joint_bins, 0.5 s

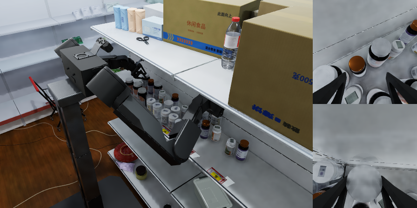R joints -33 36 27 -92 -40 -19 68, 549 -302 133, 63 5 -77, 7 -100 0, 53. L joints 25 -55 -36 109 57 5 -44, 458 244 148, 66 -40 -64, -52 -85 0, 66. Camera -298 -921 870, 49 67 -56, 81 -59 0

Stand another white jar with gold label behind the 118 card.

134 135 122 102 124 129 123 31 128 128 128 128 127 127 128 167
